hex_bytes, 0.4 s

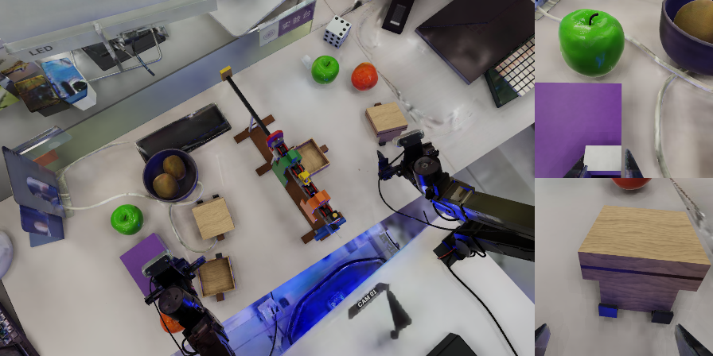R 357 1021 327, -29 59 75, 93 -1 37, 79. L -249 999 31, -52 51 69, 80 0 60, 22. Camera 1062, 1 97 23, 100 -1 0

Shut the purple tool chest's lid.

7DE86980A74882E8AB0D9800800800800800800D2C
